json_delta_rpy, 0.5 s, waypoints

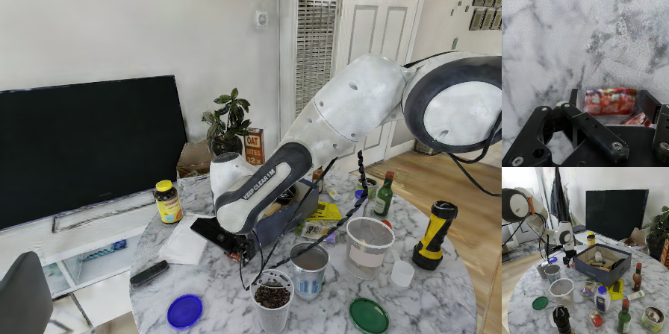R 679 227 8, 0 0 -100, 99 15 0, 77. Camera 229 528 591, 68 -58 -45, -66 -75 -5

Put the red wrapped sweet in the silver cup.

{"arm": {"position": {"x": 0.5, "y": 1.1, "z": 0.7}, "rotation": {"roll": -0.3, "pitch": -0.2, "yaw": 0.2}}}
